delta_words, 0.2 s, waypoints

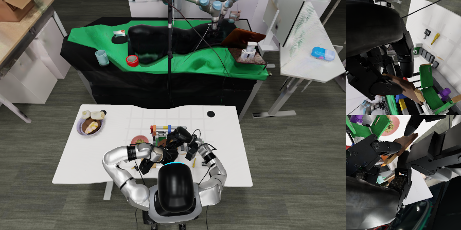R -33 881 425, -81 53 -24, -58 -76 29, 5, tips -8 82 124, 3 96 123, -44 50 62. L -57 892 404, -23 50 84, -57 -77 30, 20, tips -14 -73 125, -13 -102 124, -52 -47 58. Camera 1138, -1 82 57, 100 1 0

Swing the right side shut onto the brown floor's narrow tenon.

R down 1 tipaway 0 close 5t500500500i500500500 L left 1 down 2 away 7 tipaway 1 open 6t500499500i500501500
